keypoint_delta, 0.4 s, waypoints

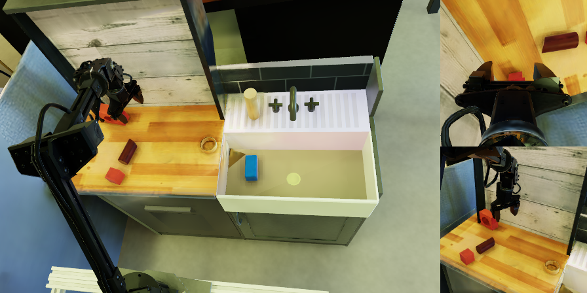R -340 606 453, -13 99 8, -52 0 -85, 55. Camera 700, -17 87 47, 98 19 0

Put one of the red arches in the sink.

R425501525484500505512501482
